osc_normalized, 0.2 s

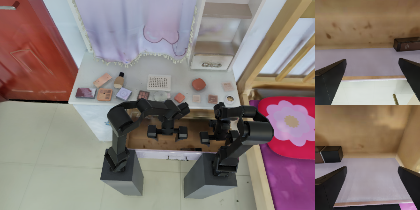R 130 -249 -54, -24 -9 -97, 5 -100 8, 81. L 133 10 -19, -20 -1 -98, 0 -100 2, 83. Camera -193 48 876, 51 2 -86, 4 -100 1

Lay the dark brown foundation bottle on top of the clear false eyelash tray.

[-0.005, -0.005, -0.107, -0.001, 0.013, 0.017, -0.95, -0.074, -0.033, -0.244, -0.002, 0.049, 0.007, -0.97]
